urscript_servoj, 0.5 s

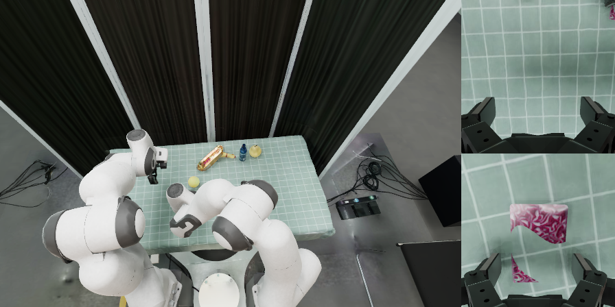R joints 45 28 8 -129 -10 157 109, 319 177 20, 0 0 -100, -100 7 0, 70. L joints -54 -2 63 -140 3 139 46, 473 319 178, 0 0 -100, -99 -10 0, 85. Camera -82 -40 1265, 54 0 -84, 3 -100 2
servoj([0.7793, 0.4847, 0.1356, -2.2583, -0.1664, 2.7339, 1.9080]) # right
rq_move(45) # right
servoj([-0.9483, -0.0342, 1.1007, -2.4484, 0.0442, 2.4319, 0.7981]) # left
rq_move(1) # left

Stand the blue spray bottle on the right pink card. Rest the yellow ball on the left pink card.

servoj([0.6982, 0.3819, 0.1511, -2.2763, -0.1280, 2.6497, 1.8068]) # right
rq_move(0) # left
